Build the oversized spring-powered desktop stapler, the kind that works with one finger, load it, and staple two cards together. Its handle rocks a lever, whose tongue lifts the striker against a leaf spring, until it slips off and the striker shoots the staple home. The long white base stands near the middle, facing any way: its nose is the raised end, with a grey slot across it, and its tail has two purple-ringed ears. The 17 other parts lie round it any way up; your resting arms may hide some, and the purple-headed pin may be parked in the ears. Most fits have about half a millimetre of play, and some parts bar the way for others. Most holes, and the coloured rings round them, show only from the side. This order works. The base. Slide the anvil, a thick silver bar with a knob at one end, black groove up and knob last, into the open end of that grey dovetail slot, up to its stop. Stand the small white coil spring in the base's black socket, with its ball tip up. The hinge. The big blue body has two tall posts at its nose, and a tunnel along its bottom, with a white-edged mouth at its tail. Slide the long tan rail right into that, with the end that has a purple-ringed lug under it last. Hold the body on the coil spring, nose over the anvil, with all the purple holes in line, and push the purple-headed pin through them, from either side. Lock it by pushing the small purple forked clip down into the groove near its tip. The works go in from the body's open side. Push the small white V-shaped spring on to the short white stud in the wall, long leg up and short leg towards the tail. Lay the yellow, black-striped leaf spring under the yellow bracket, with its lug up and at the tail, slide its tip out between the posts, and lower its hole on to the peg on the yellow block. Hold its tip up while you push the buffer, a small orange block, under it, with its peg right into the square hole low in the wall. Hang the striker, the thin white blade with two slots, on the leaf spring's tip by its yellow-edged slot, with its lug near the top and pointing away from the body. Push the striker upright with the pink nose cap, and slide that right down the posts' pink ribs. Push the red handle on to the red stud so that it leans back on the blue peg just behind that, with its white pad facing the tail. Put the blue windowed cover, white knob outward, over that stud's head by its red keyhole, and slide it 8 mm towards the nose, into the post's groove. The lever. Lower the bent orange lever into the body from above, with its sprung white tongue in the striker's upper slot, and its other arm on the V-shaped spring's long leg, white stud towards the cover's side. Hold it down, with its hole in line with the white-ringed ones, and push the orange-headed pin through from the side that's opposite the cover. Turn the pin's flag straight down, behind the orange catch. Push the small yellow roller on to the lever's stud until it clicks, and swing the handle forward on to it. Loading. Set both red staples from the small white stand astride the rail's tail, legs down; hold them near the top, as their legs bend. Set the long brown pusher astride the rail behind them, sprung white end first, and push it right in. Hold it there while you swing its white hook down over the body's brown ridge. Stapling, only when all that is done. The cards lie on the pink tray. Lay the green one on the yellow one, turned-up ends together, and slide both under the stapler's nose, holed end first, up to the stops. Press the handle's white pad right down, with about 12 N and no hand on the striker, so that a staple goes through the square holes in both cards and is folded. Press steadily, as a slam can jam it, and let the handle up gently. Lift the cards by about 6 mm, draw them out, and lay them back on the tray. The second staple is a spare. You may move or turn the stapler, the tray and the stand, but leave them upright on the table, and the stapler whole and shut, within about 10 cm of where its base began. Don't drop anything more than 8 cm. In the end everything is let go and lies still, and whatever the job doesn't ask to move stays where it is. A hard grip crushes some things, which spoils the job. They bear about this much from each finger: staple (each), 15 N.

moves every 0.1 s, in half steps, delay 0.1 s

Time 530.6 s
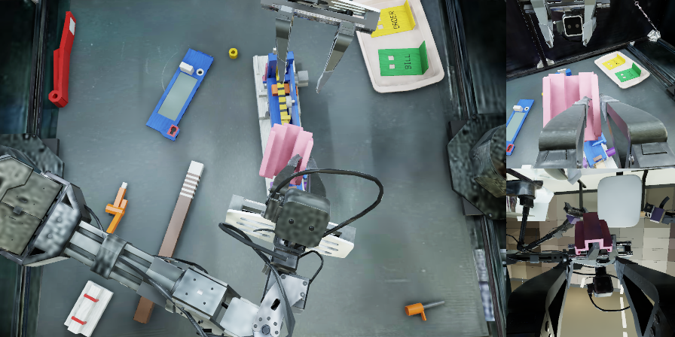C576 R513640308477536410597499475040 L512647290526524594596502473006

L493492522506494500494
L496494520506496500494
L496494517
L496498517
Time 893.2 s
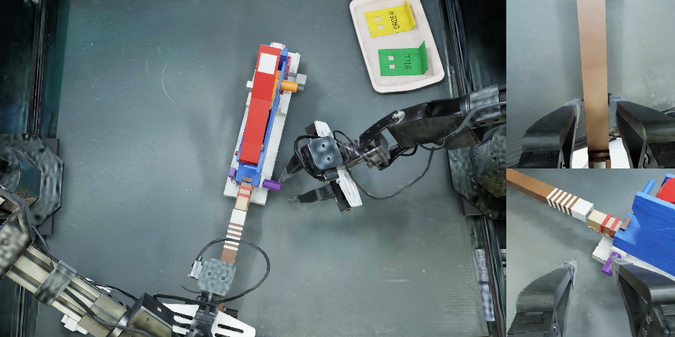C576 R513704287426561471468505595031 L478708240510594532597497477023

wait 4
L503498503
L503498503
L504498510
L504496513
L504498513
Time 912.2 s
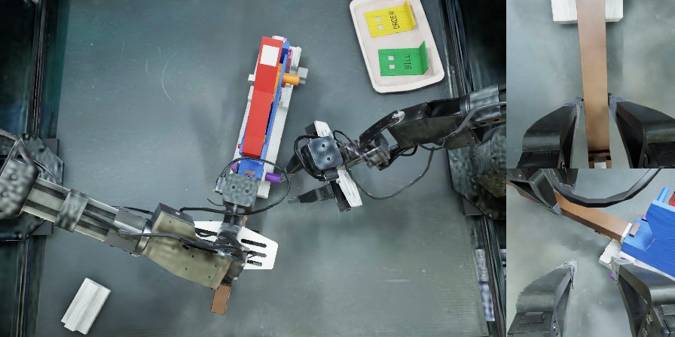C576 R513704287426561471468505595031 L487707270510594532598498478023

hold
L502502514
L507500529
L508500542
L510498547
L509498546
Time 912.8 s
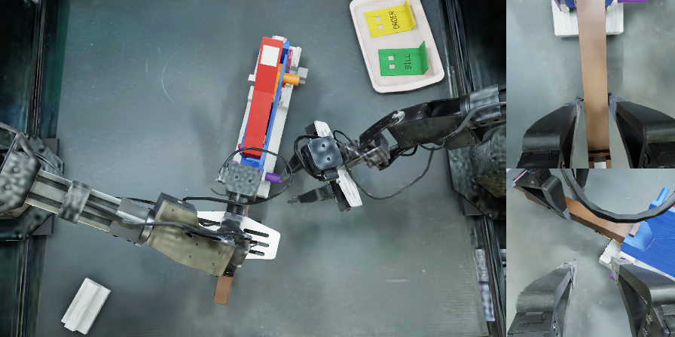C576 R513704287426561471468505595031 L488707276509594532598498478023

L510496545
L508496530
L506498527
L507496526
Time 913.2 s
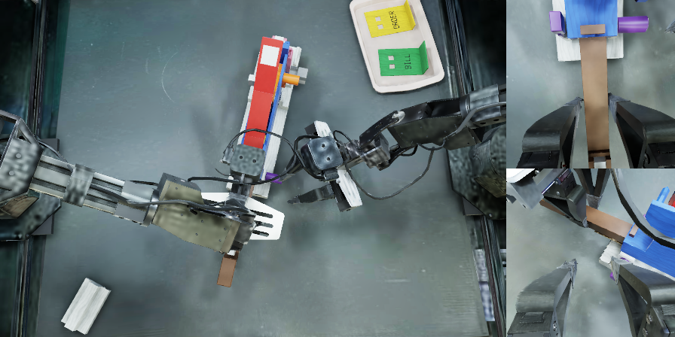C576 R513704287426561471468505595031 L489707282509594532598498478023

L506496527
L505498520
L503498516
L505498514
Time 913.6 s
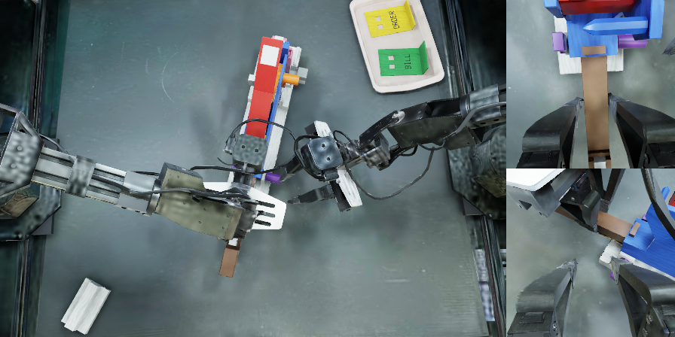C576 R513704287426561471468505594031 L490706286509594532598498478023

L505498517
L505498517
L505498517
L505498514
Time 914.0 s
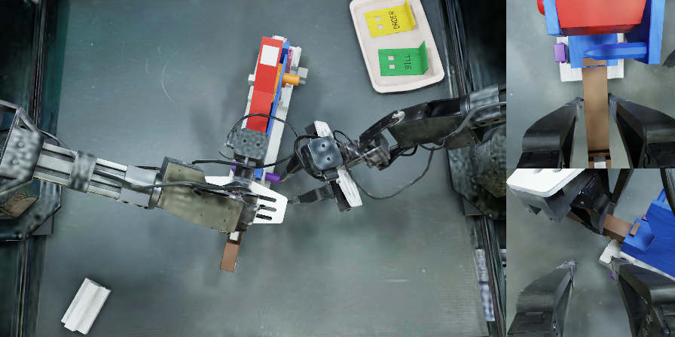C576 R513704287426561471468505594031 L490706288509594532597498478023

L502498509
L501498504
hold
L503498503
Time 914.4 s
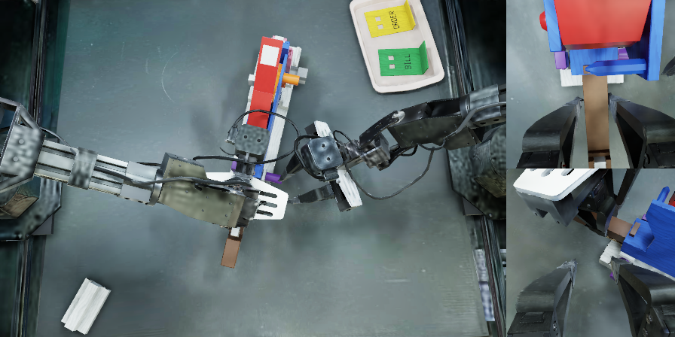C576 R513704287426561471468505594031 L491706289509594532597498478023

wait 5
L500500500501500499514
L501500499501500499513
L501500501501500499511
hold
L497500479511502498500
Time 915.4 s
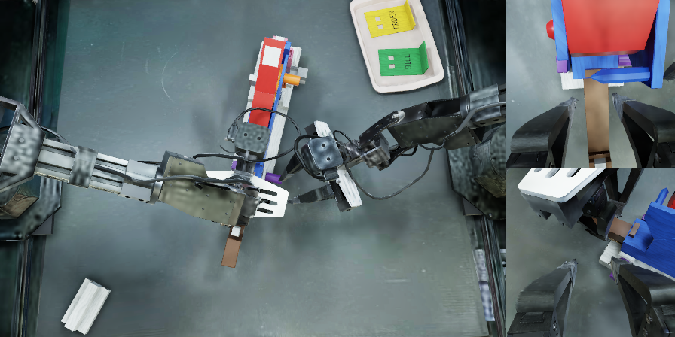C576 R513704287426561471468505594031 L491706290509594532598498478035

L492500464523502496500
L488500444534504493500
L483506430540506494500
L480512432546506497500
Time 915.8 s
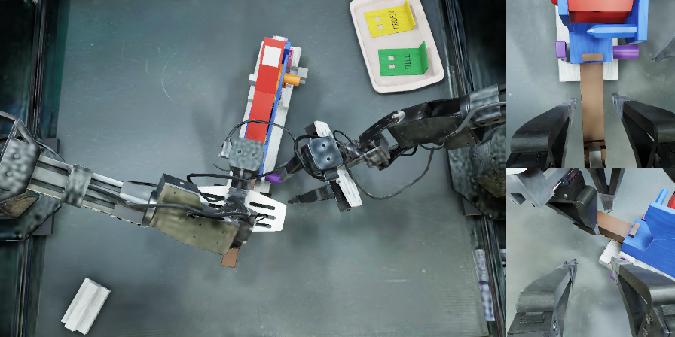C576 R513704287426561471468505594031 L490704284515587547598494480035

L478514436548506497500
L484510440548504494500
L488508438546504494500
L491508457531504496500
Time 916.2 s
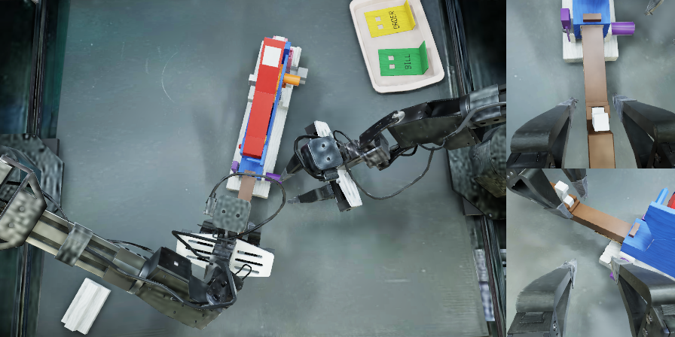C576 R513704287426561471468505594031 L487704274518570569598497478035

L494506463527502497500
L493506468526500496500
L492510467527500497500
L491510465523504498500
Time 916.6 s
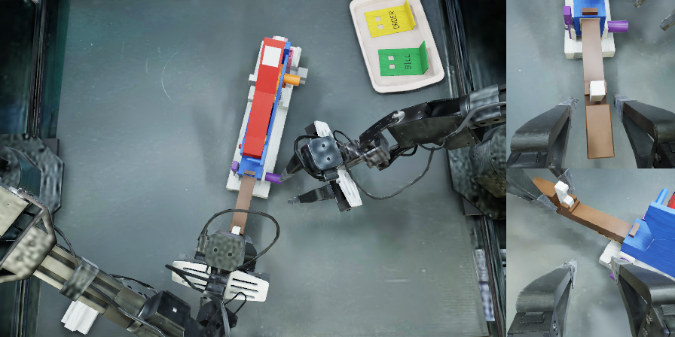C576 R513704287426561471468505594031 L486704269519559578598497478035

L493508471520504498500
L494508476517502498500
L495508480516500499500
L496508477516502499500
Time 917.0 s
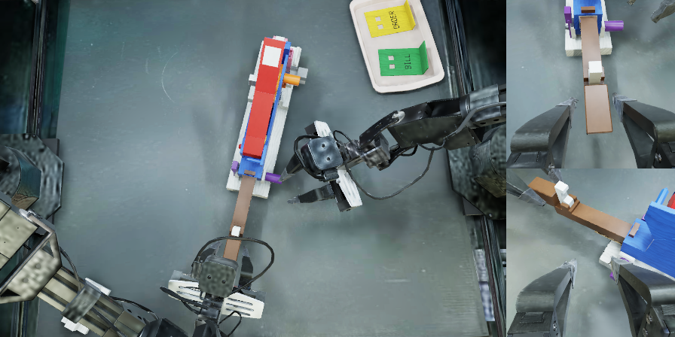C576 R513704287426561471468505594031 L485704266521552583597497478035

L494506476516502499500
L494508478511504501500
L495510486508502500500
L498508491
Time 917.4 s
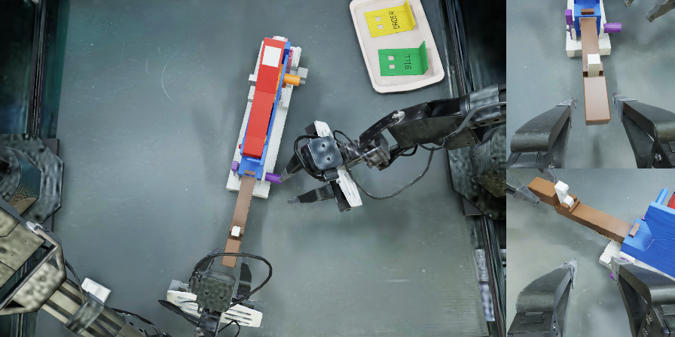C576 R513704287426561471468505594031 L485704263522547586597498477035

L499508496
L499510493
L499510493
L496508496
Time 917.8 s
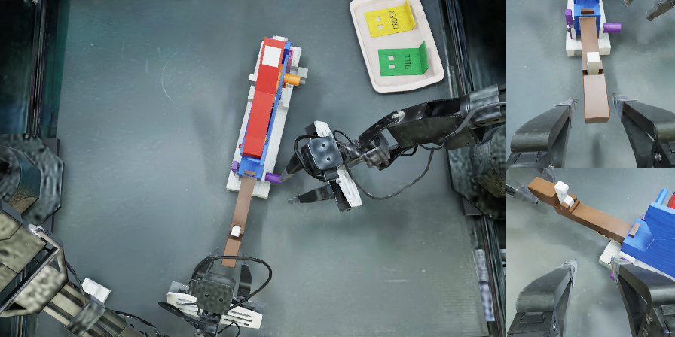C576 R513704287426561471468505594031 L485705263521546586597498477035

L499502496
hold
hold
hold
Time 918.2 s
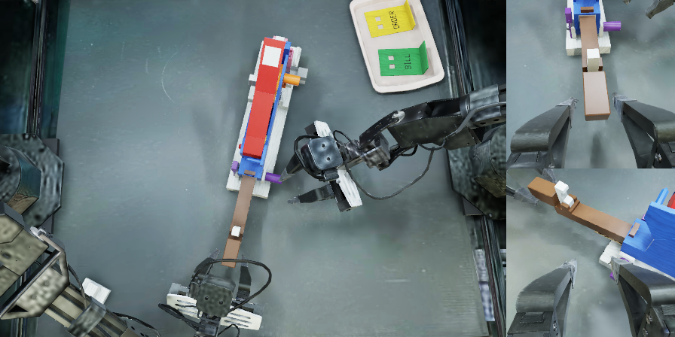C576 R513704287426561471468505594031 L485705263522545587597498477035

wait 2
L500500500500500500465
L499500499500500500465
L499500499500502500477
L500500500500500500477
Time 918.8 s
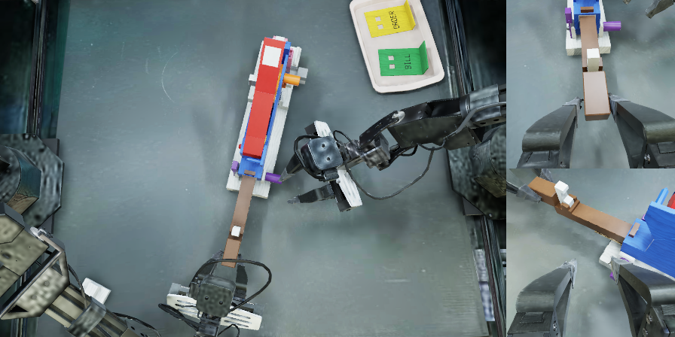C576 R513704287426561471468505594031 L485705262522545587597498477023

L499502501500500500477
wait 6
L503498519
L508496536
L514492549
L519488566
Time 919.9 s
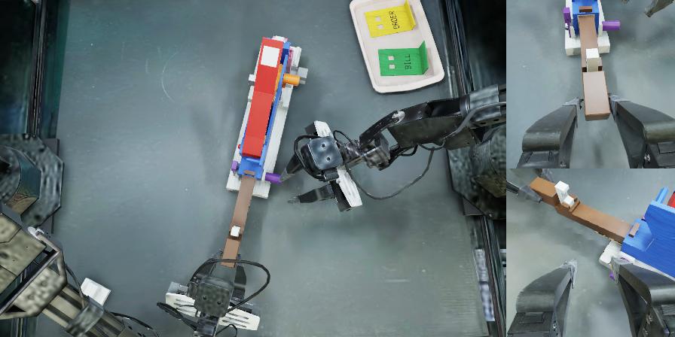C576 R513704287426561471468505594031 L485705263524545586596498474023

L522488579
L523486589499492499490
L518488575499492499490
L517488568499492499490
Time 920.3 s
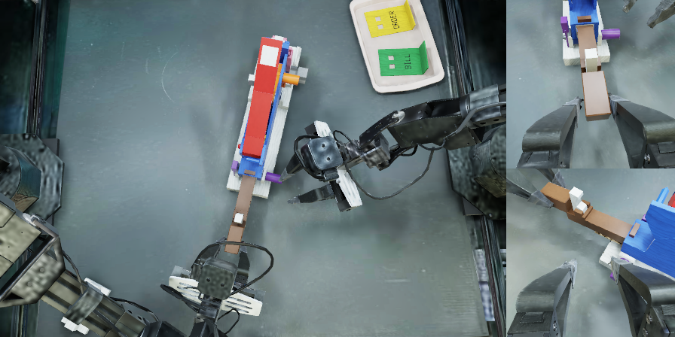C576 R513704287426561471468505594031 L487705270525546585596498473023

L515488565500492500490
L515488565500492500490
L515490562500492500490
L512490556499492499490
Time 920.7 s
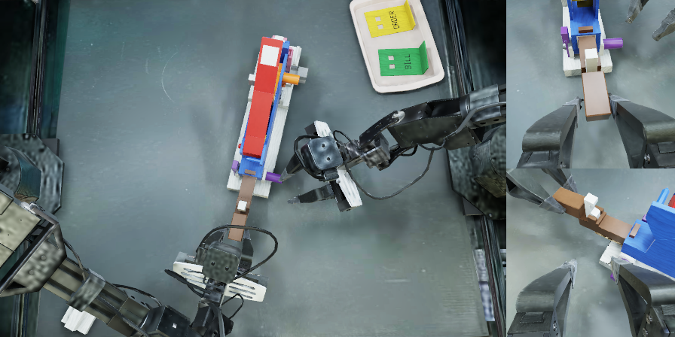C576 R513704287426561471468505594031 L488704275525546585596498473023

L510488547499492499490
L510490547499492499490
L509490546500494500490
L511488549500494497490
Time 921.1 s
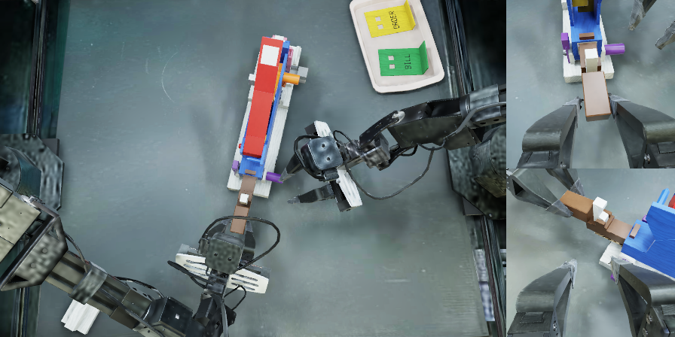C576 R513704287426561471468505594031 L489704278525546585596498473023

L510488550501492499490
L507490544500492500490
L506490537500494500490
L508490536499494499490
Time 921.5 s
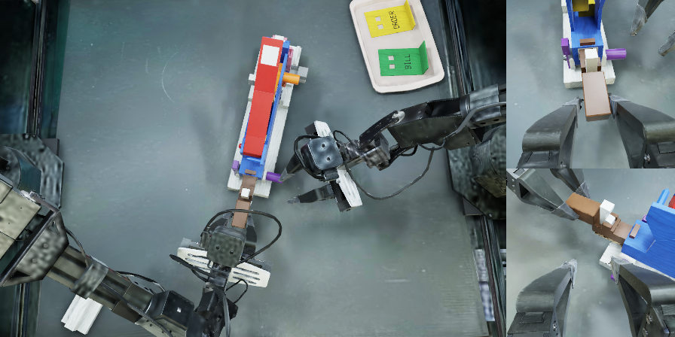C576 R513704287426561471468505594031 L489704280525546585596498473023

L507490534499494499490
L504492531500492497490
L505492530500492497490
L504492523
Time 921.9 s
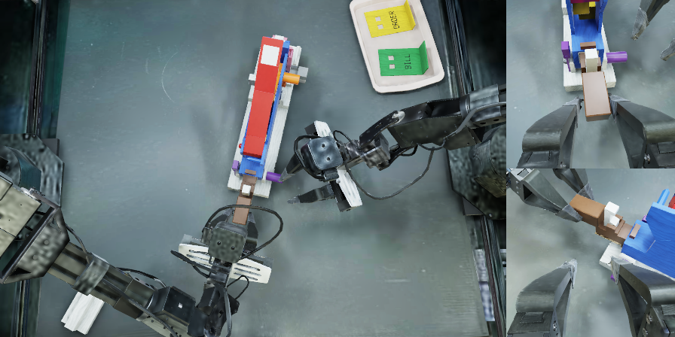C576 R513704287426561471468505594031 L490704281524546586597498474023

L503492519
L502494514
L502494511
L500496503
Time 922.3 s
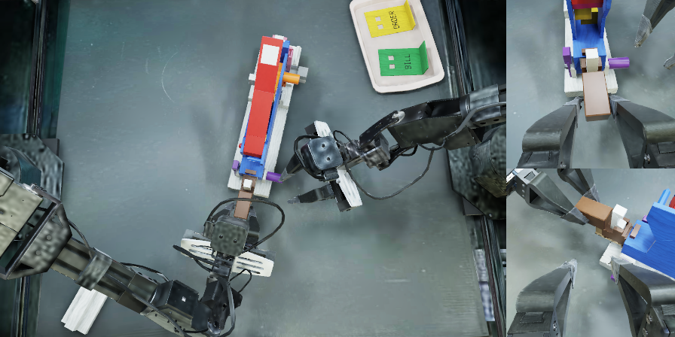C576 R513704287426561471468505594031 L490703284523545586597498476023

hold
L499496499
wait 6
R527480503500500503469
R553462506498500504469
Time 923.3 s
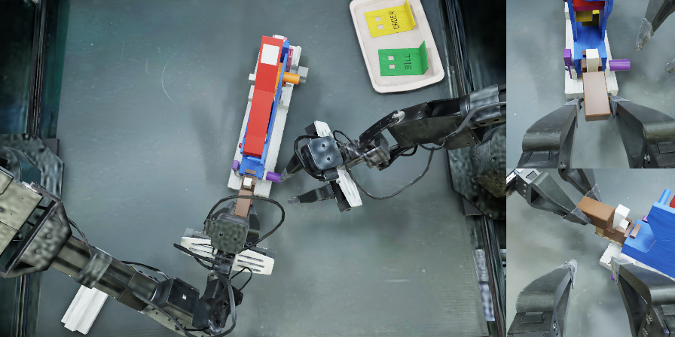C576 R514703287426560471468505594018 L490703284523546586597497476023

R569440500495500507482
R571432496497498508500
R560430484497496508500
R552432480500496508500
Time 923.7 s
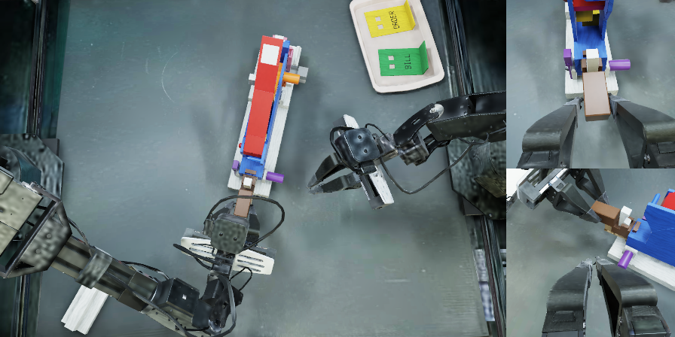C576 R525691285423555468467508594000 L490703284523546586597497476023

R535432467498498513500
R520430453498496515500
R504454459498498513500
R490476471498500510500
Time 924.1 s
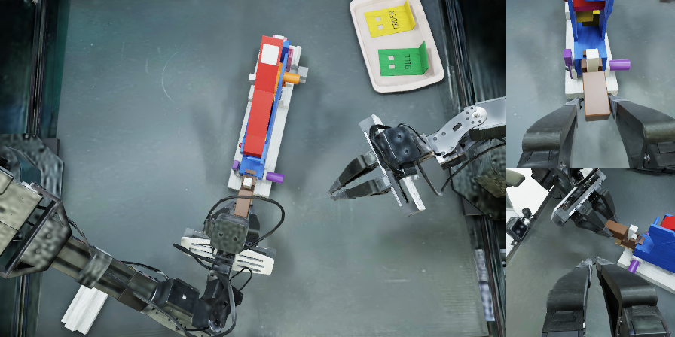C576 R529679278419548466465508593000 L490703284523546586597497476023

R478488485498502510500
R477496489495504507500
R472502493494504505500
R468506491494504505500
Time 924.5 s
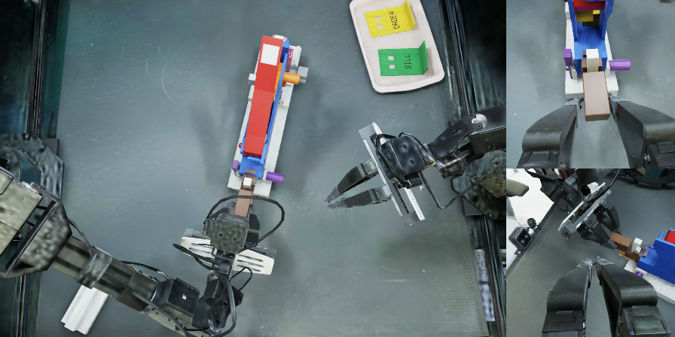C576 R526678276416543466465506594000 L490703284522546586597497476023

R459512493495504507500
R452518494495504507500
R442530501495506510500
R433538506497506511500
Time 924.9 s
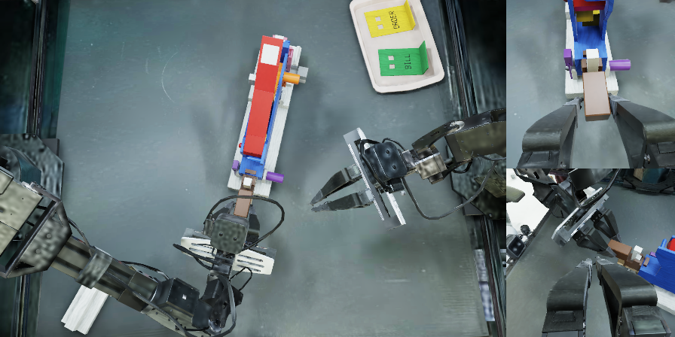C576 R518682276414539467466504594000 L490703284522546586597497476023

R434538510495506510500
R431538519495506510500
R433538527498506510500
R440534529500506508500
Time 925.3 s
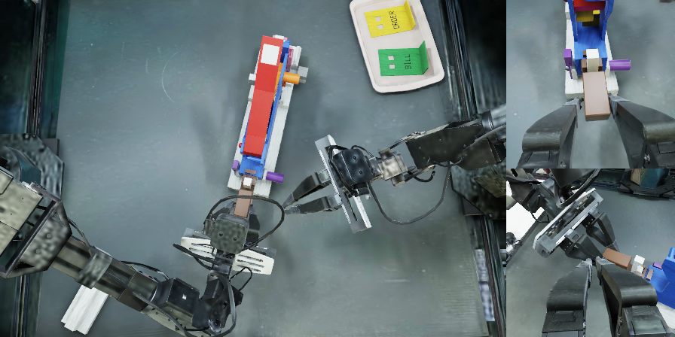C576 R507690277412534468468504595000 L490703284522546586597497476023

R453526523498504507500
R460518522500504506500
R468512521500504506500
R472508520
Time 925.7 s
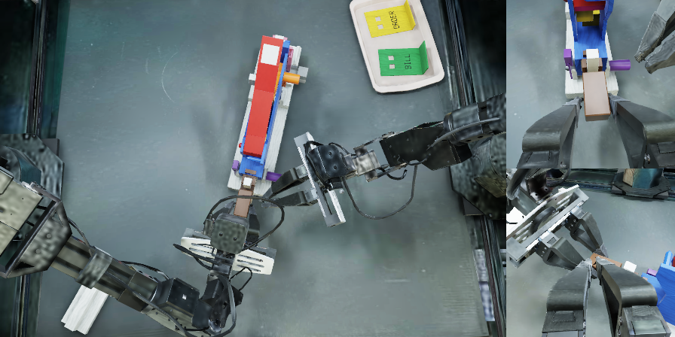C576 R500694280410532470470504595000 L490703284522545586597497476023

R478506517
R479504516
R484504515501500504500
R482502513
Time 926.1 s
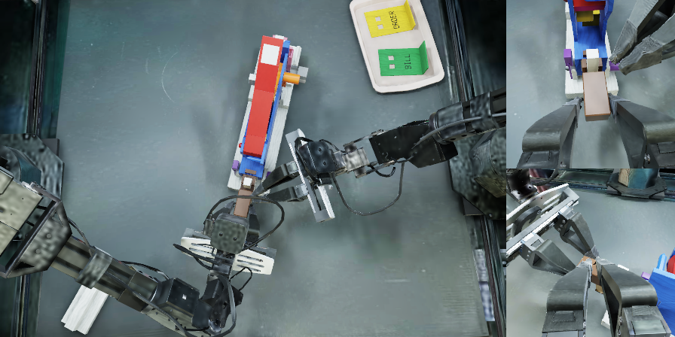C576 R497696282410531471470504595000 L490703284522546586597497476023

R484502515
R487502512
R491500508
R494498505
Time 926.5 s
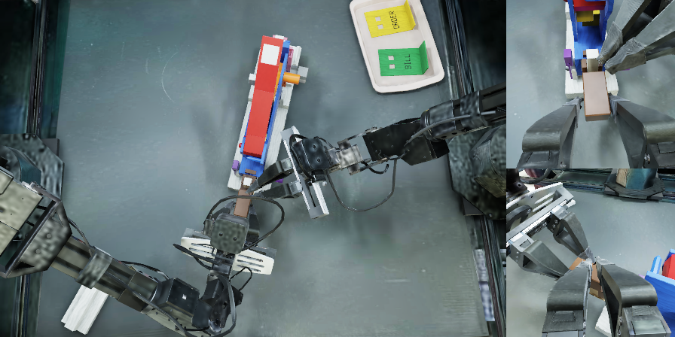C576 R495697284409531471470503595000 L490703284522546586597497476023

R496496504
R496494504
R496494504
R497496505
R498496504
R498498504
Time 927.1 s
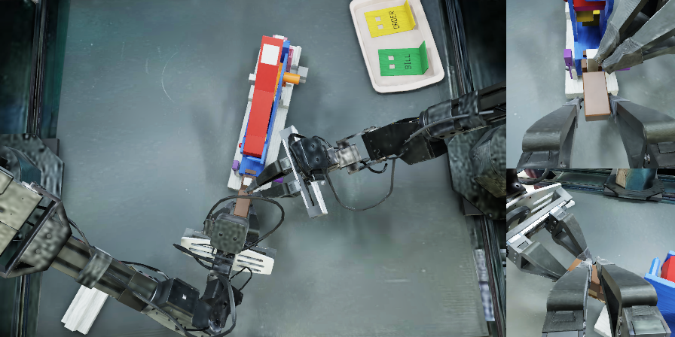C576 R495697284409530471470503595000 L490703284522546586597497476023

hold
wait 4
R500512503501502501500
R501524507
R501526510501506501500
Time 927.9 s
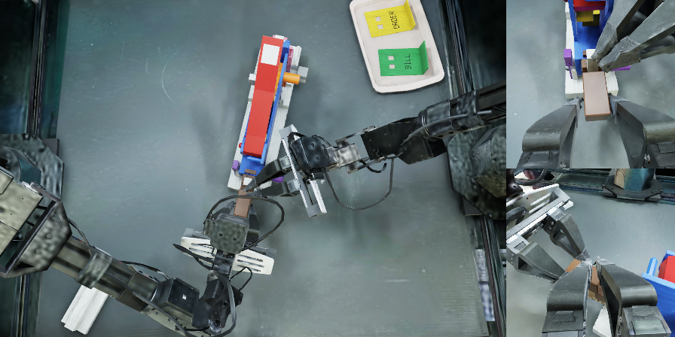C576 R494698285409529471471503596000 L490703284522545586597497476023

R506524510501510499500
R509518516500522497500
R513518518502530496500
R517518522500536494500
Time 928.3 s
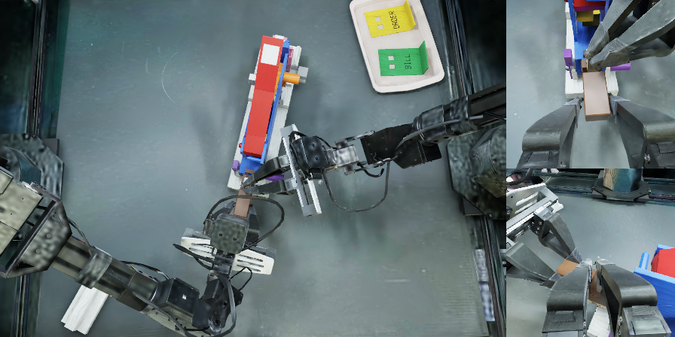C576 R493698287405526482481502598000 L490703284522546586597497476023

R518516527500540494500
R519516531499540493500
R519520531499538493500
R518520527499536493500
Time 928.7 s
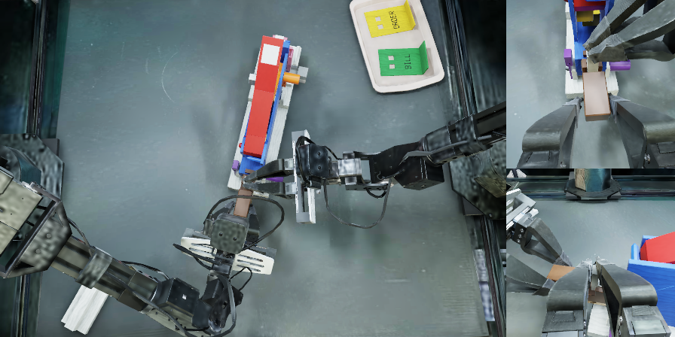C576 R494698290403526502503503600000 L490703284522546586597497476023

R517524525499536493500
R516526524500534492500
R517530522500532492500
R516536524499528490500
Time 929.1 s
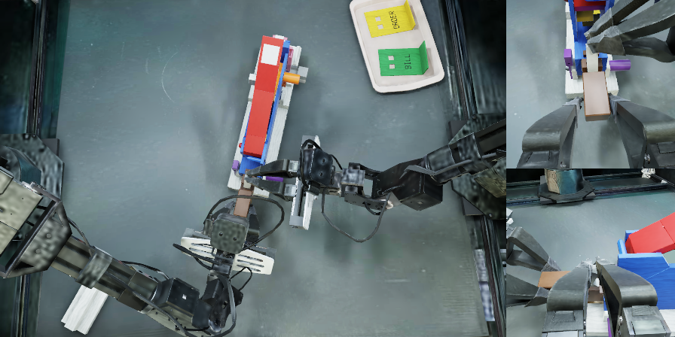C576 R494697293405525520522504597000 L490703284522546586597497476023

R516540521499522490500
R516542521501518489500
R514544522502516490500
R514544519501512489500
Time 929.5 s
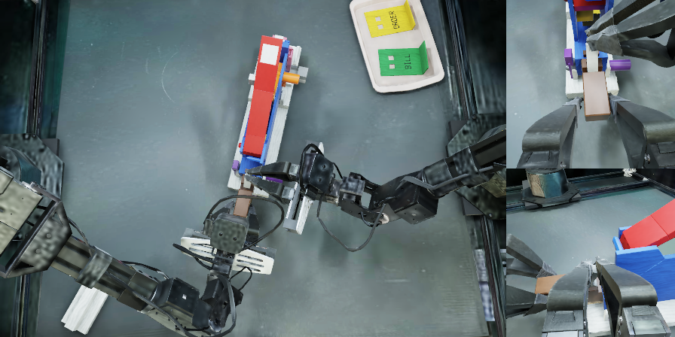C576 R494697294407524529532506595000 L490703284522546586597497476023

R516544518502508487500
R516536518501504486500
R515528516501504486500
R523516514502504487500
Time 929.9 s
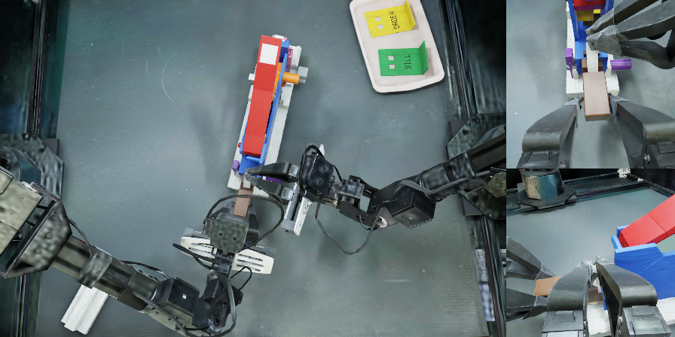C576 R494697294408524531533506594000 L490703284522546586597497477023

R532506512502504487500
R538504509501504489500
R538504506500502492500
R532500503
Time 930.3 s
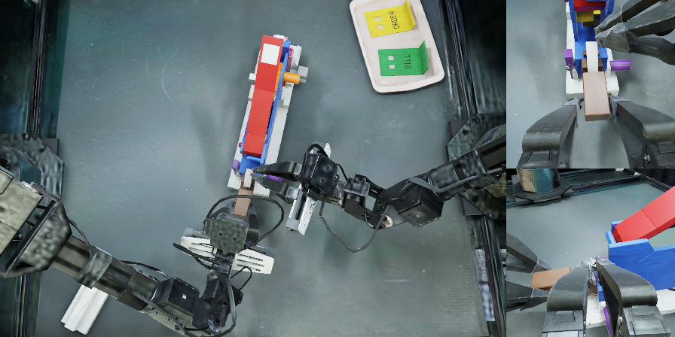C576 R498699296410529534536504593000 L490703284522545586597497476023

R524492497
R523490490
R523490487
R520490490
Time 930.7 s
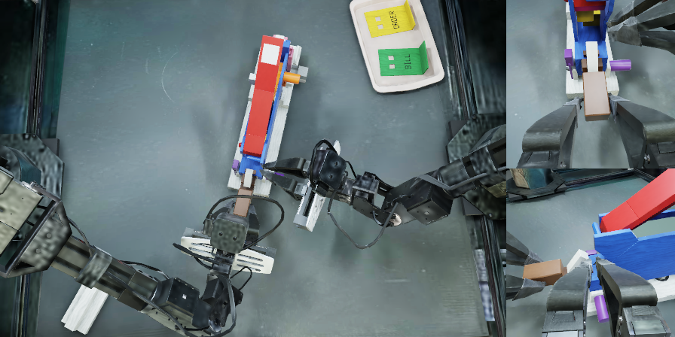C576 R502698296411530534537504593000 L490703284522545586597497476023

R515494490
R510496491
R509496492
R507496493
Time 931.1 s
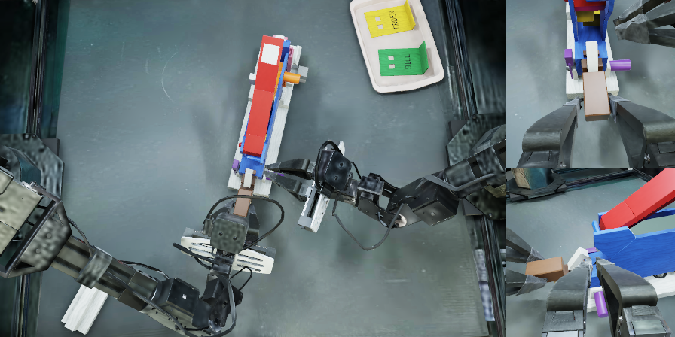C576 R502697296411530534537504593000 L490703284522545586597497476023

R507498493
R505498493
R503498497
hold
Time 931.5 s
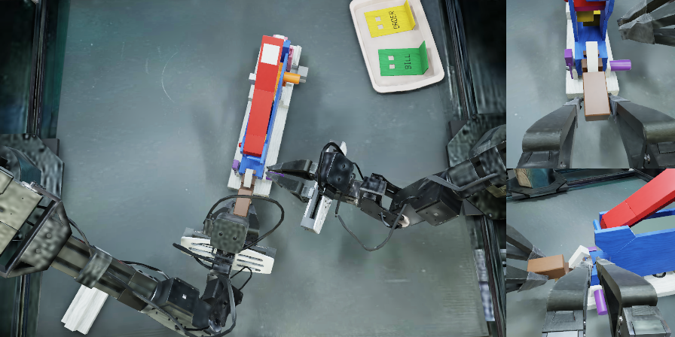C576 R503697295410529533536503593000 L490703284522545586597497476023

hold
hold
hold
R492500494500490500500
R484502485500480500500
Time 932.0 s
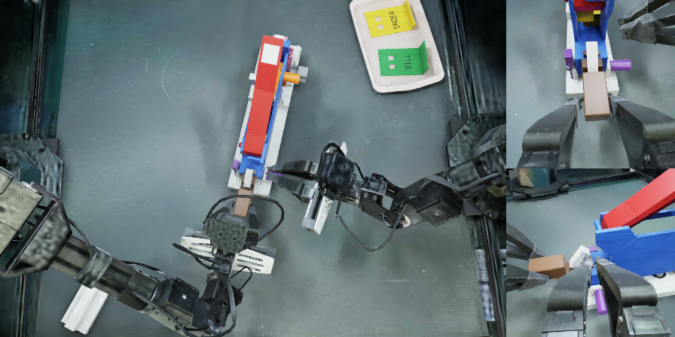C576 R503697294410529531533502594000 L490703284522545586597497476023

R477500480500470500500
R471500480500464500500
R472502477500462500500
R474502477499464499500
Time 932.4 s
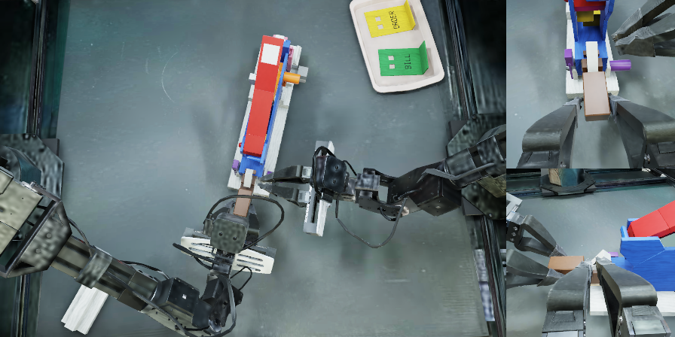C576 R499697289405529511513502599000 L490703284522545586597497476023

R474512489500472497500
R472520501501480499500
R474522513500490500500
R480522520
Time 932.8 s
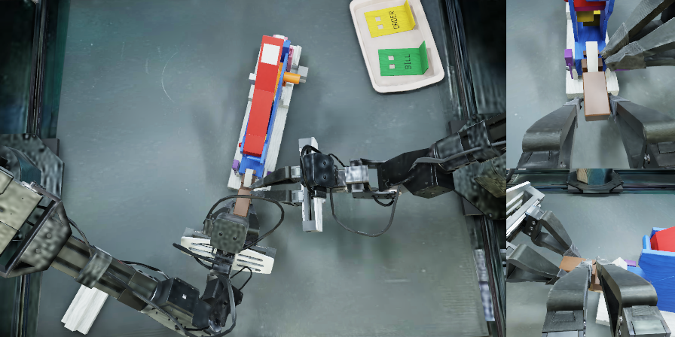C576 R496699287405530497498502600000 L490703284522545586597497476023

R489514523499510501500
R494506527499522501500
R497502530499530501500
R499504525499534501500
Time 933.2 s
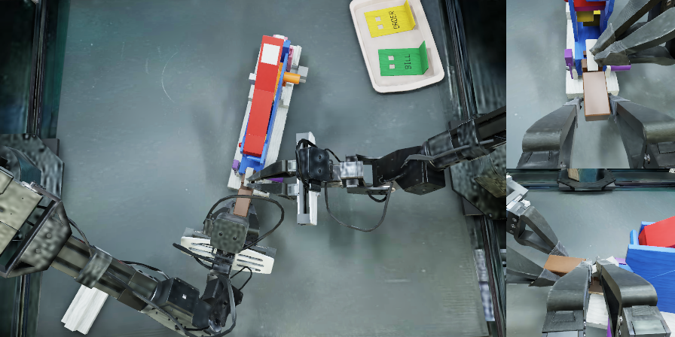C576 R495701291405530506507501600000 L490703284522545586597497476023

R497506521497532500500
R496506522497532500500
R498508518497526500500
R498512515499522501500
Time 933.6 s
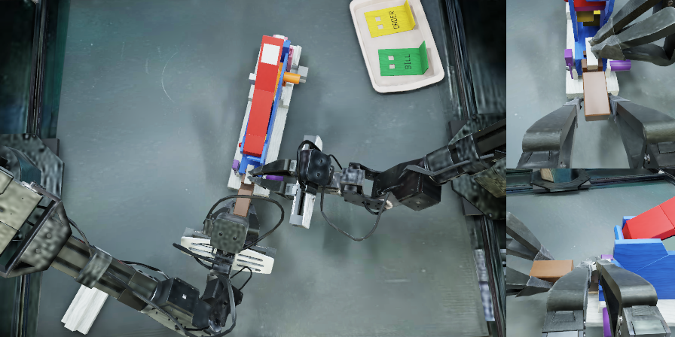C576 R496701295407530522524502597000 L490703284522545586597497476023

R498516513499518501500
R497516511499514501500
R497516505499510499500
R498516507499506499500
